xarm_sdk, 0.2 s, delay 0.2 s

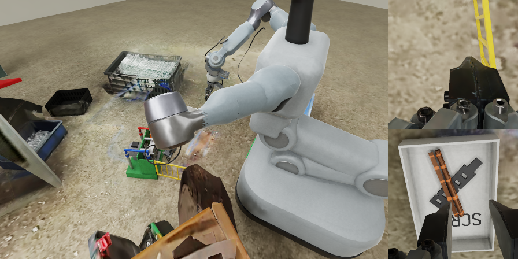R 432 -264 239, 17 2 -99, -11 99 0, 28. L 369 300 255, 21 5 -98, 9 -100 -3, 0. Camera -36 773 1090, 34 -62 -71, -88 -48 0
right.set_servo_cartesian([432.3, -263.8, 238.5, -179.9, 9.6, -173.8])
right.set_gripper_position(235)
left.set_servo_cartesian([369.3, 299.7, 255.4, -178.0, -12.6, 4.7])
left.set_gripper_position(0)

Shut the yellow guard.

right.set_servo_cartesian([432.1, -263.7, 238.4, -180.0, 9.6, -173.8])
right.set_gripper_position(231)
left.set_servo_cartesian([363.0, 300.0, 247.9, -178.8, -12.1, 4.5])
